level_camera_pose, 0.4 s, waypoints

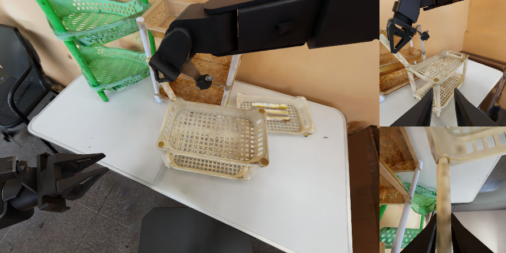R -78 323 341, -46 86 21, -43 0 -90, 17. L -179 325 103, 90 4 43, 43 0 -90, 28. Base. Camera 586, 0 87 50, 100 0 0
R481581335454586521457500410017 L455581276590504543543500410028 B500500500

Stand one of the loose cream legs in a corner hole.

R483580335441575529457501410000 L455581276590504544544500410029
